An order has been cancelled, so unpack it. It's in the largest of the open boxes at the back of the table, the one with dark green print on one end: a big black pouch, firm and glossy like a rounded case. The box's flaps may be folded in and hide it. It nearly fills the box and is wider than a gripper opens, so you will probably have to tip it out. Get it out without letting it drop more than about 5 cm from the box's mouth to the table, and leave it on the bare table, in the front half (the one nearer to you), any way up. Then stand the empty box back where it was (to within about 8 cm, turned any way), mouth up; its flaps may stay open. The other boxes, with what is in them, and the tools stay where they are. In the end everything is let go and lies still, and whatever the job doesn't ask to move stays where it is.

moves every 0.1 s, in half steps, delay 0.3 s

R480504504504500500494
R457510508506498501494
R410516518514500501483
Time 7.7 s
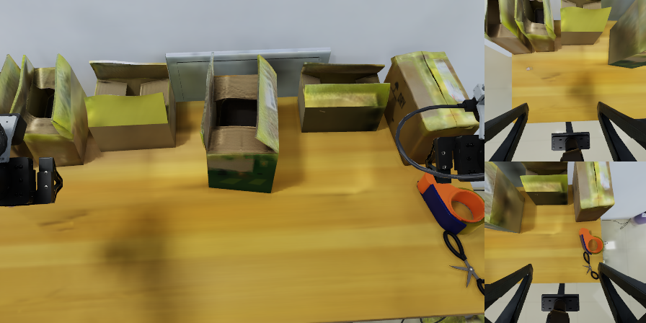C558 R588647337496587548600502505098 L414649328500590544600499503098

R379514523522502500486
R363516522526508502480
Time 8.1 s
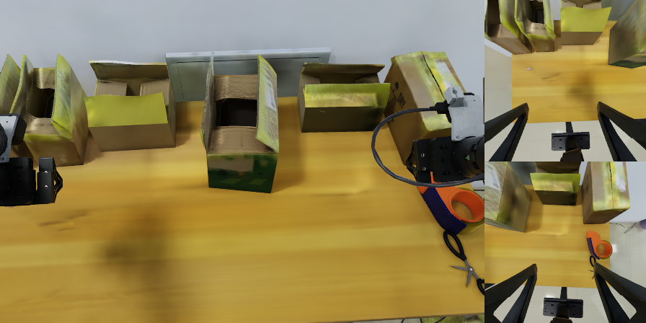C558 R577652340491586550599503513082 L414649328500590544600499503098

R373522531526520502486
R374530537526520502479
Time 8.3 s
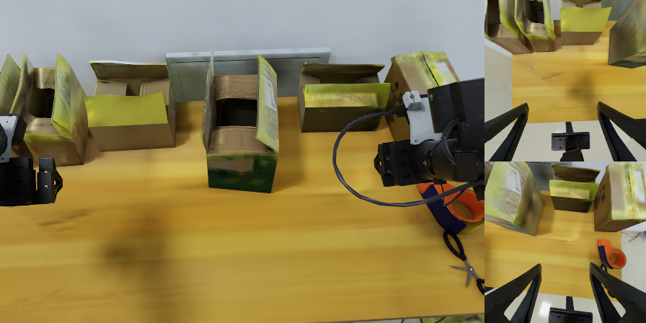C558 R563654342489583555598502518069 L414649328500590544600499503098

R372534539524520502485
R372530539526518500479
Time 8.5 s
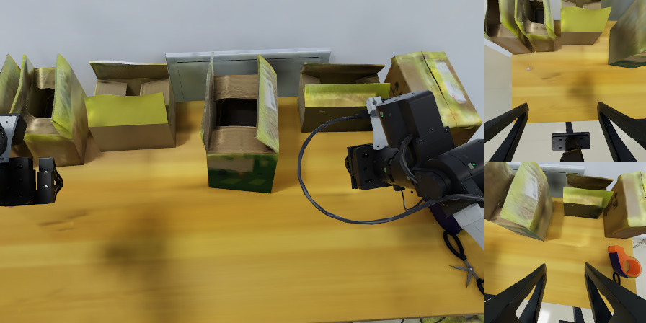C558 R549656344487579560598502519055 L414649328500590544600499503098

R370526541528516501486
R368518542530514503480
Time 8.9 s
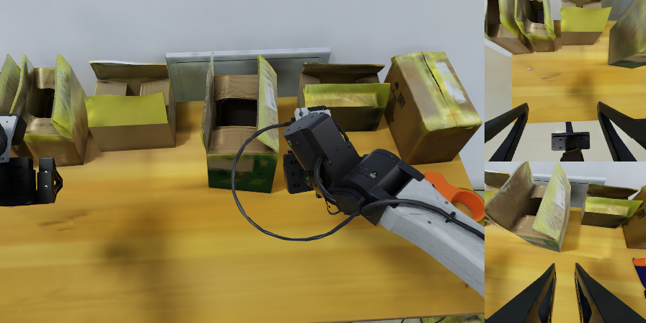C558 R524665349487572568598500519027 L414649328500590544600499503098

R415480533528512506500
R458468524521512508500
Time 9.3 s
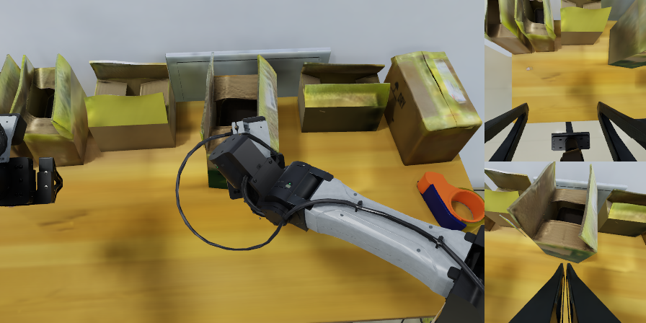C558 R502673353488565575598497519005 L414649328500590544600499503098

R493462513511508509500
R493464511511508509500
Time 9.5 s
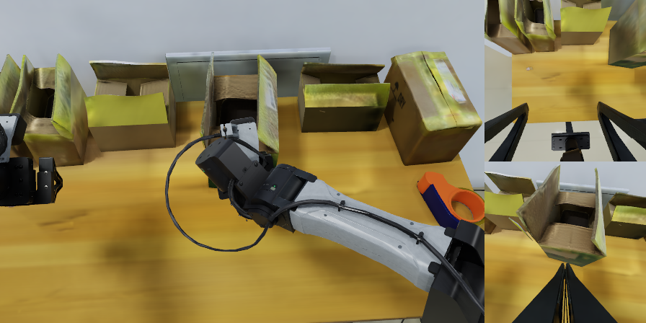C558 R499673354489563577598496518004 L414649328500590544600499503098

R493468511509506507500
R493474507507504507500
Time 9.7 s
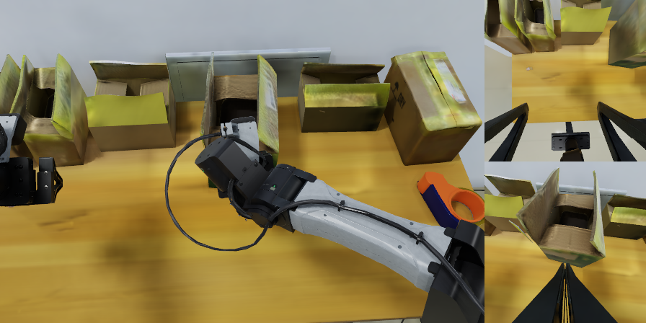C558 R499673355489562578599496517004 L414649328500590544600499503098

R493484505506502505500
R496494502
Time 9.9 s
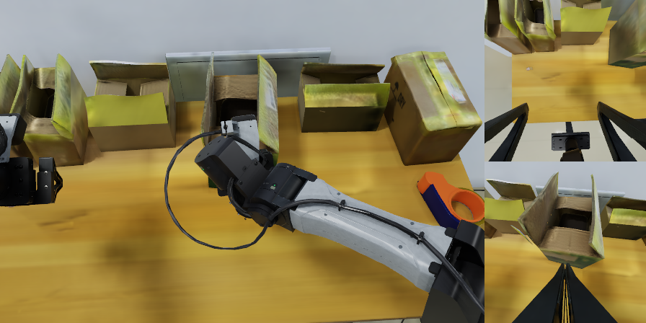C558 R499672355489561579599497516004 L414649328500590544600499503098

hold
hold
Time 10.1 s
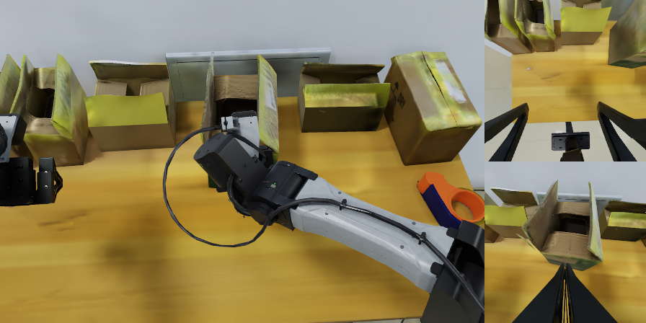C558 R498669356489559580599498514004 L414649328500590544600499503098

hold
hold
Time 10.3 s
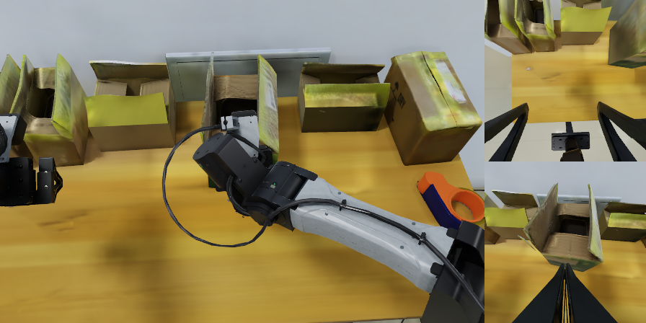C558 R498668356489558581599499514004 L414649328500590544600499503098

R501508512
R504514526500502500500
R511532555502504498500
R519546580502504496500
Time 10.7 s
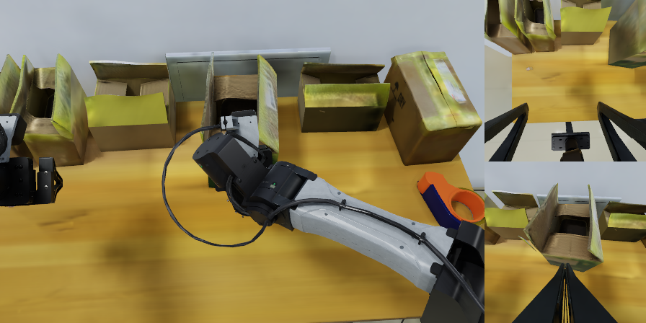C558 R497668357489557581599499514004 L414649328500590544600499503098

R549538577501506494500
R569526558497504492500
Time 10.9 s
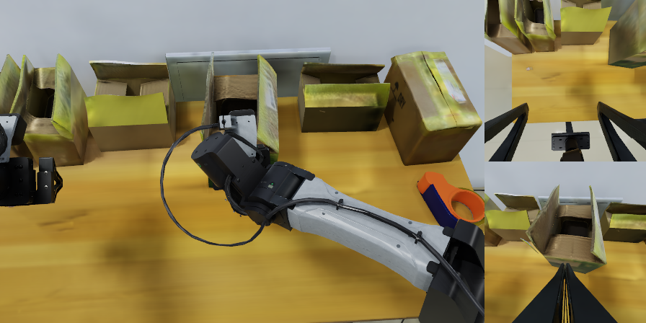C558 R496669358488556582599501513004 L414649328500590544600499503098

R586510530495502493500
R599506511495502493500
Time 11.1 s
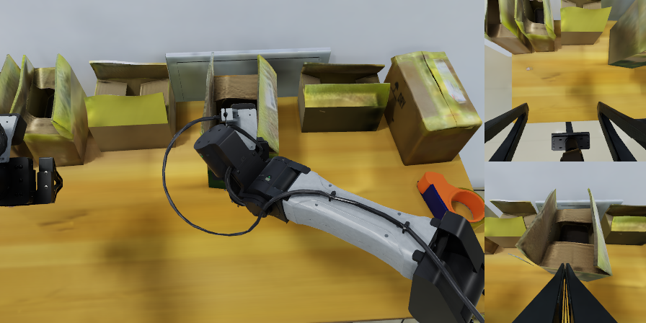C558 R496670363490554584599503511004 L414649328500590544600499503098

R604498499494502495500
R607494498496502496500
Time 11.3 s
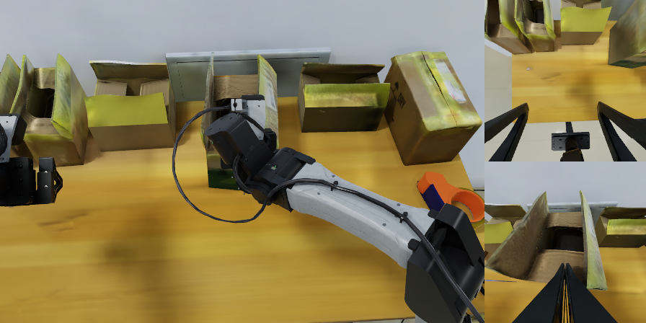C558 R501672370493553584600502507004 L414649328500590544600499503098

R541498512490494495500
R472498522484484495500
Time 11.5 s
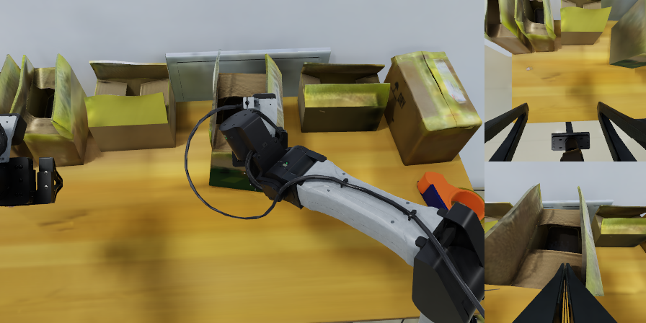C558 R509673372495554584600501505004 L414649328500590544600499503098

R422500543480476498500
R402514560480474500500
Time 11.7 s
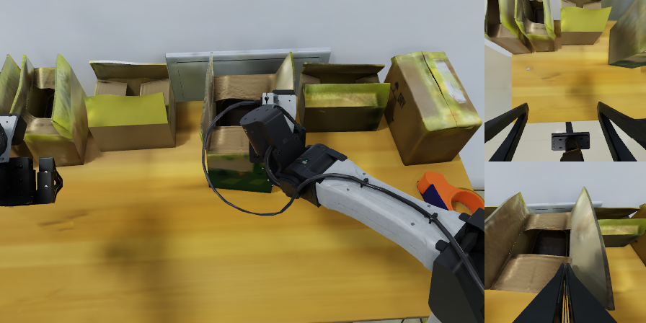C558 R517672373498554584600500502004 L414649328500590544600499503098

R425546574478474498500
R450566586476476496500
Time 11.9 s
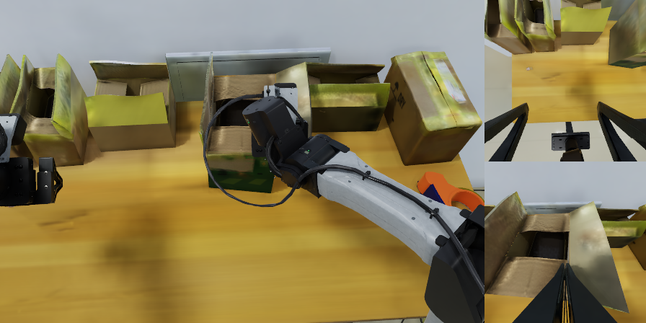C558 R515671376497557582600499504004 L414649328500590544600499503098

R477574582478480496500
R495574580484486499500
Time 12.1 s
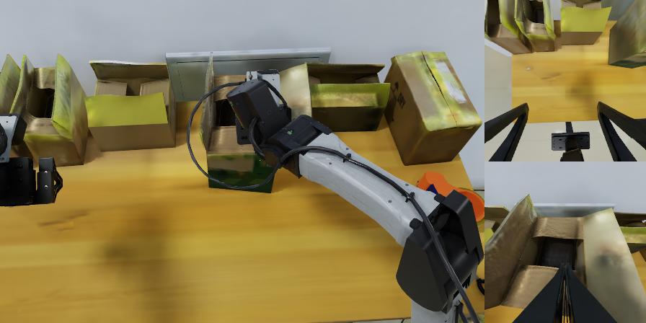C558 R506671382493560579600500509004 L414649328500590544600499503098

R501564560490488499500
R500556548494490499500
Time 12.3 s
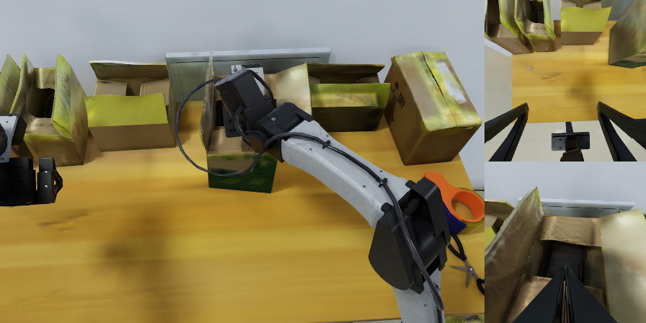C558 R501676389490565576599500514004 L414649328500590544600499503098

R500532542500490500500
R502514544506492501500
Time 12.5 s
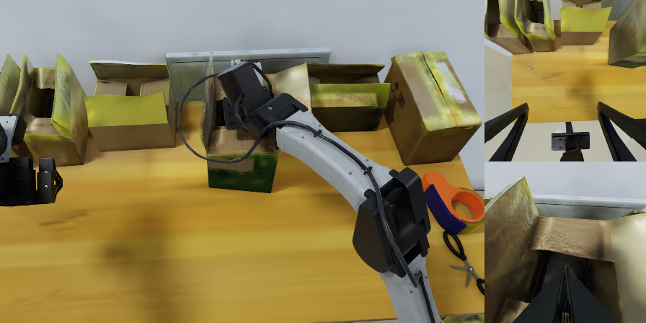C558 R501682396489567573599500515004 L414649328500590544600499503098

R508478543518496504500
R514454541526500504500
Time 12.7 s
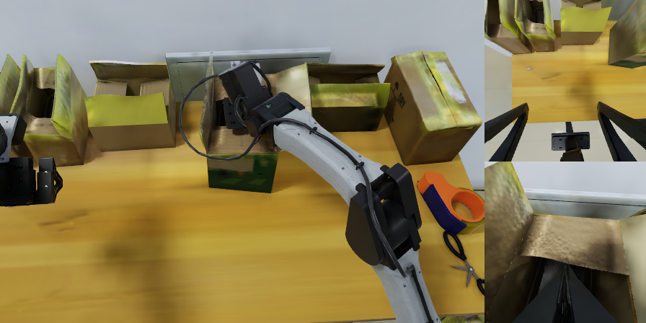C558 R501687400488568573599500516004 L414649328500590544600499503098

R519444538528500501500
R525442534526500496500
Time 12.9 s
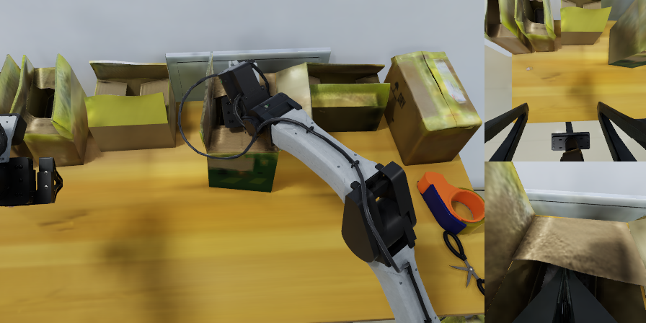C558 R499687403486565575598501518004 L414649328500590544600499503098

R530440547526500496500
R533442561524502496500
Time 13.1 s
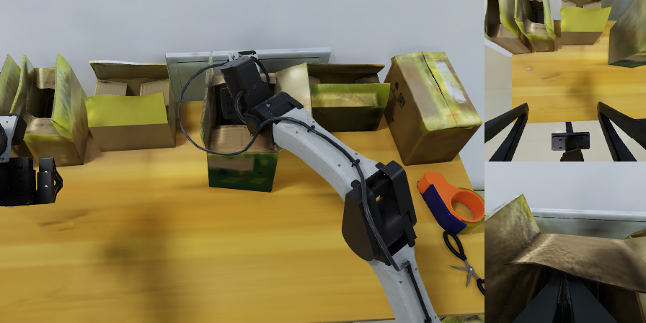C558 R498683407484557581598503518004 L414649328500590544600499503098

R530456569520500496500
R525476575515498493500
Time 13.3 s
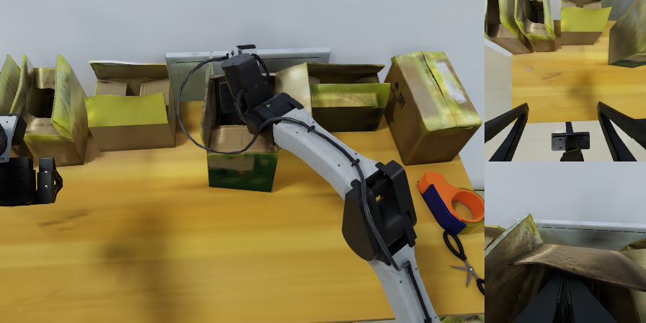C558 R498679410483550585598503518004 L414649328500590544600499503098

R518494518502482480506
R514496461491468467506
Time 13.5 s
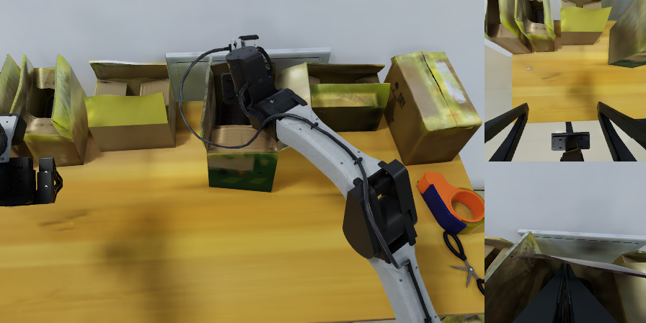C558 R499672415483543588598503518004 L414649328500590544600499503098

R506476406486452457510
R503428376488442457507
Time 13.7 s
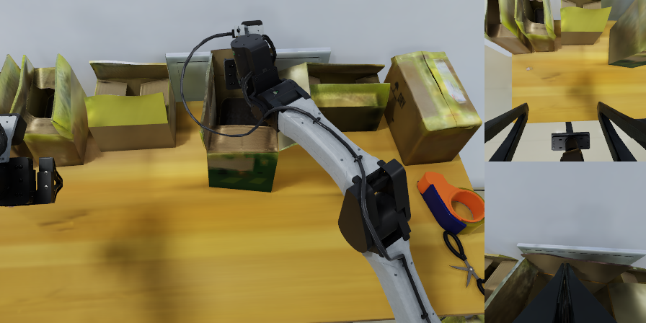C558 R500669421483538591598502517005 L414649328500590544600499503098

R502394368494436459514
R492396365495432461511
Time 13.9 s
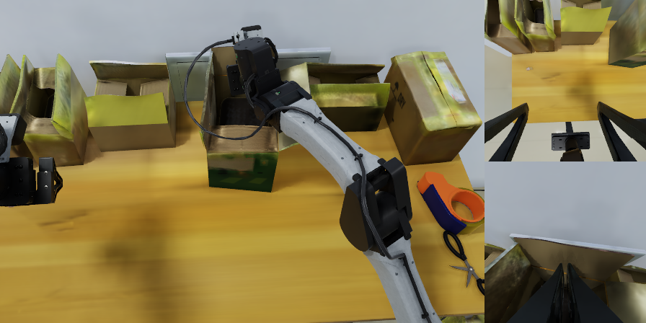C558 R502675418482546587597493523010 L414649328500590544600499503098

R487444374492430459521
R488494384488430455516
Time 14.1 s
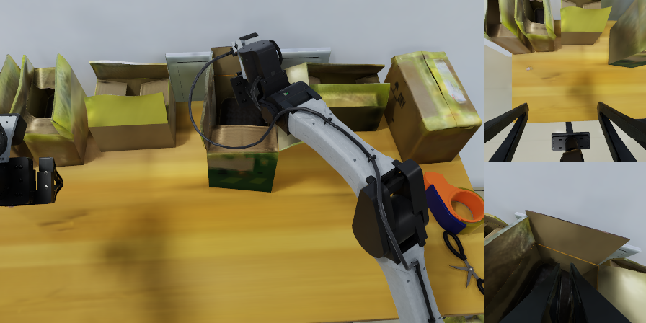C558 R504672409478553582592484536018 L414649328500590544600499503098

R492522393484430452524
R494524393484430452517
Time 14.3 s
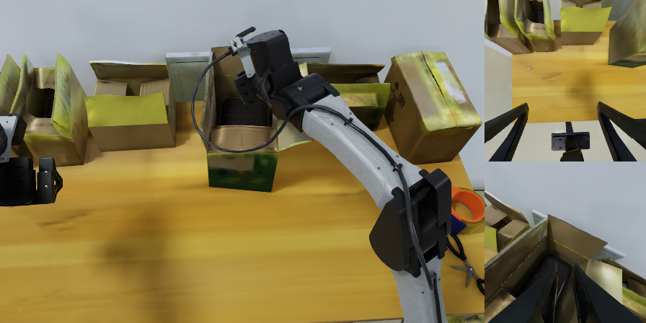C558 R504663402473555579586478545026 L414649328500590544600499503098

R494510391488428457525
R494492391489428461517
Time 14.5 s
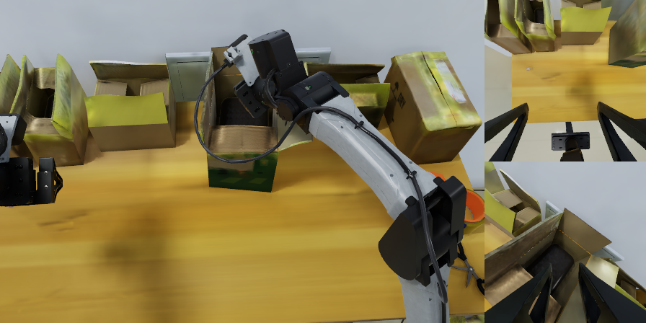C558 R504663392468564570572469562045 L414649328500590544600499503098

R494482393491430463524
R493476399493430465517
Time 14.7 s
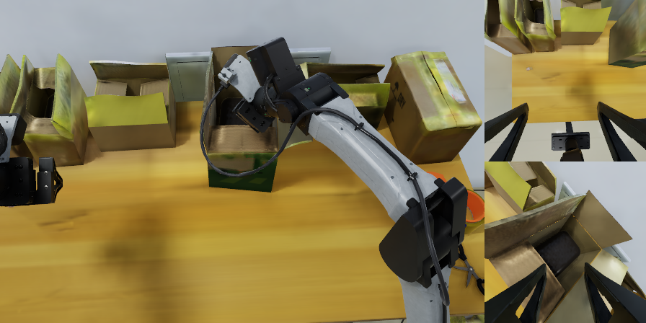C558 R504667387468572562561466572057 L414649328500590544600499503098

R491470419496440476515
R492474435498450482507
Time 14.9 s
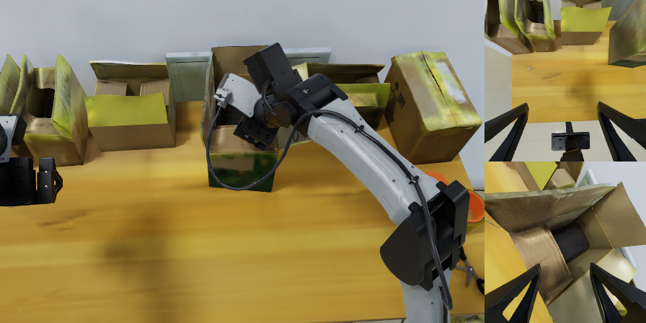C558 R504671376469582549539464585078 L414649328500590544600499503098

R494478459499468492500
R496482474500478498500
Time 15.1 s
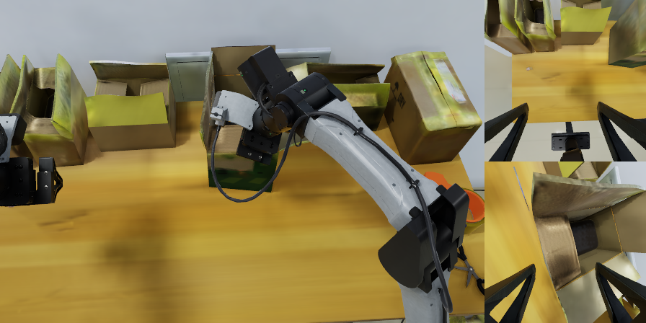C558 R504671369471587541522465591092 L414649328500590544600499503098

R498486482498486502500
R500490482498490504500
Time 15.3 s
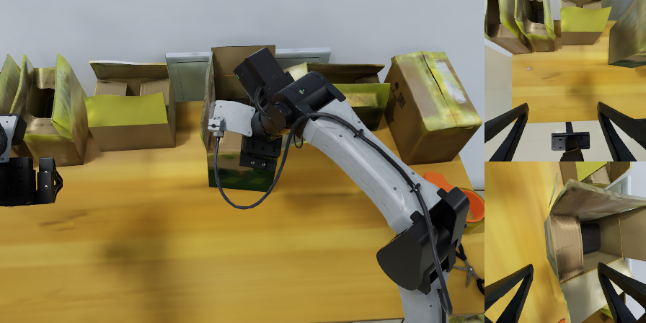C558 R504670366472589537510464593097 L414649328500590544600499503098

R499488484496492504500
R500490482496492504500
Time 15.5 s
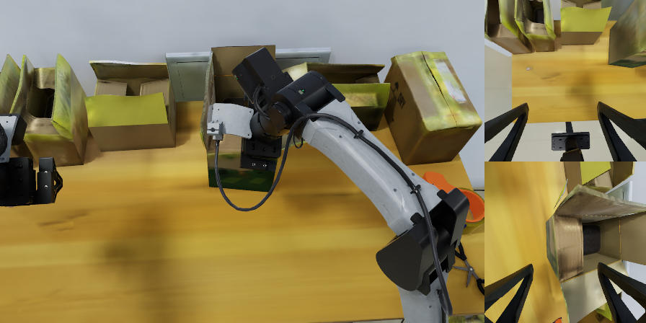C558 R503669365472589537507463593097 L414649328500590544600499503098

R501488484498494504500
R501488490500496504500
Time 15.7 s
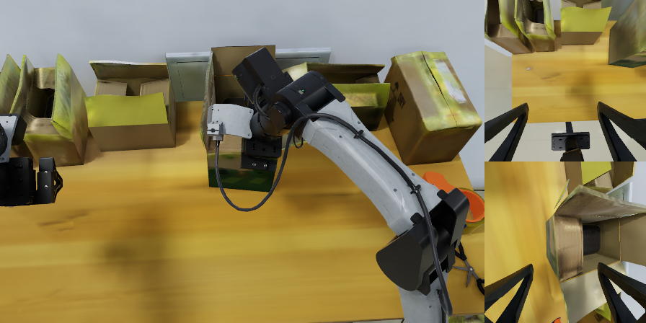C558 R503669365472589537506463593097 L414649328500590544600499503098

R503488492
R505492494
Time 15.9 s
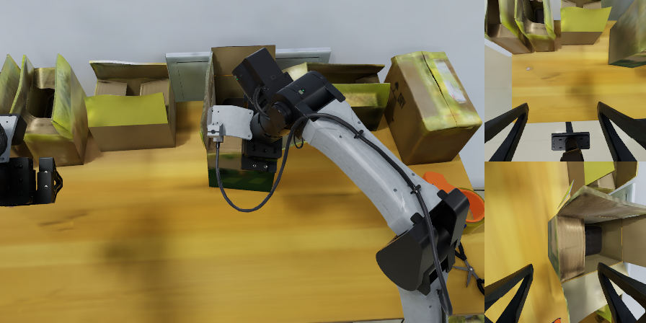C558 R503669364471589535505465593097 L414649328500590544600499503098

R504500496
R504506498
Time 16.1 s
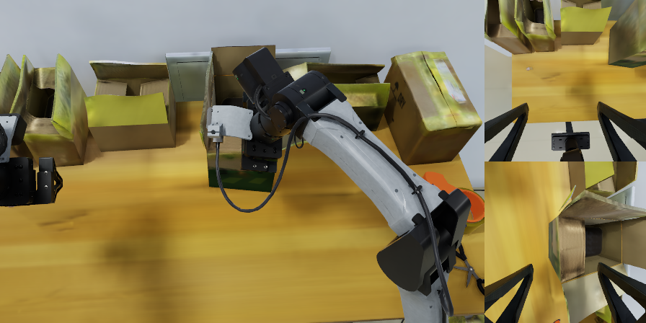C558 R503668363470589535503465593097 L414649328500590544600499503098

R504508500
R502506502
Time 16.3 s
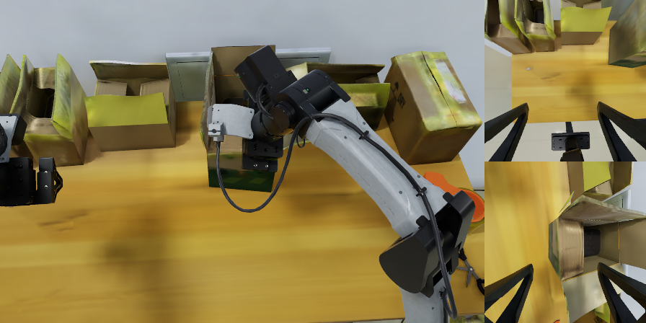C558 R503667363468588535503464593097 L414649328500590544600499503098

R502504502
hold
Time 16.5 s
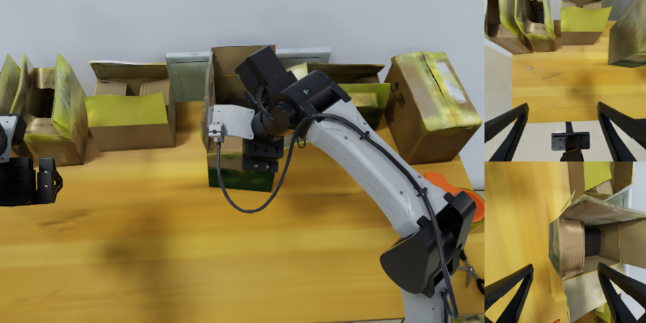C558 R503667363469588535503464593097 L414649328500590544600499503098

hold
R497514514498500502500
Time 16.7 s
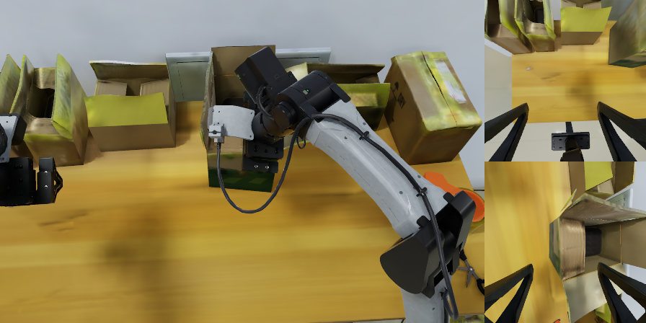C558 R503667363469589534503465594097 L414649328500590544600499503098

R494524528496500504500
R483552553489498507500
R477578580483498509500
R477596576477498508500
R483600553471498505500
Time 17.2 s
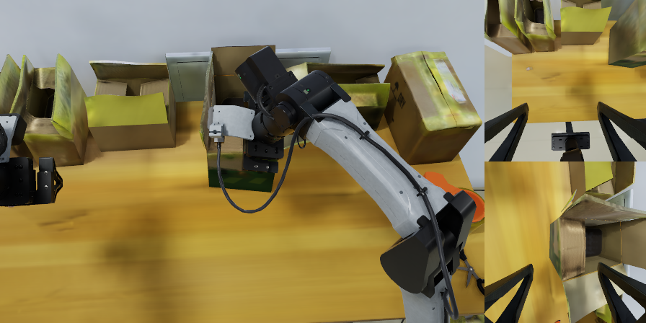C558 R503668363468588534503465594097 L414649328500590544600499503098

R486586525474498504500
R485570515479496506500
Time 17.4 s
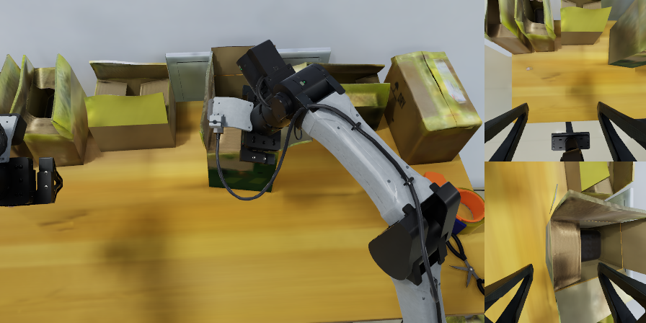C558 R502670368466588533505467594097 L414649328500590544600499503098

R490562505481498506500
R492560499484498505500
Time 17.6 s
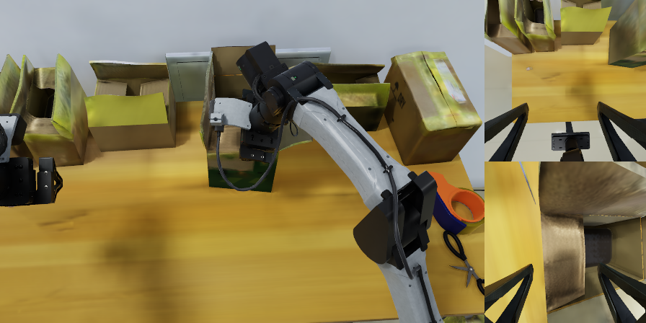C558 R501681373466591524505477597097 L414649328500590544600499503098

R495550490486500503500
R496542478488500501500
